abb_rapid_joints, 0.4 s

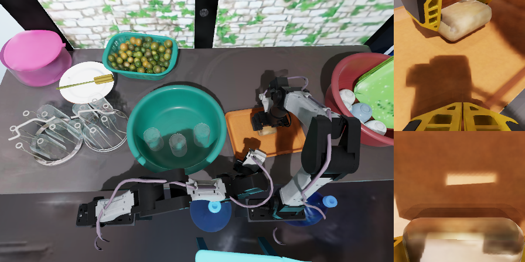R joints -1 105 67 -51 1 -9, 327 -319 31, 3 0 -100, 14 -99 1, 75. L joints -82 139 88 17 -44 -27, 199 -247 28, 78 -48 -40, -52 -85 1, 0. Camera -24 -17 823, 39 -1 -92, -3 -100 0
T_ROB_R: MoveAbsJ [-1.4,105.2,67.5,-50.7,0.7,-9.3], vmax, fine, tool0;
T_ROB_R: g_MoveTo 74.6;
T_ROB_L: MoveAbsJ [-81.8,139.5,88.4,16.7,-44.4,-26.5], vmax, fine, tool0;
T_ROB_L: g_MoveTo 0.0;

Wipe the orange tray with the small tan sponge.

T_ROB_R: MoveAbsJ [-0.7,104.0,74.1,-56.8,0.2,-8.6], vmax, fine, tool0;
T_ROB_R: g_MoveTo 33.5;
T_ROB_L: MoveAbsJ [-81.8,133.7,88.3,9.6,-42.4,-26.0], vmax, fine, tool0;
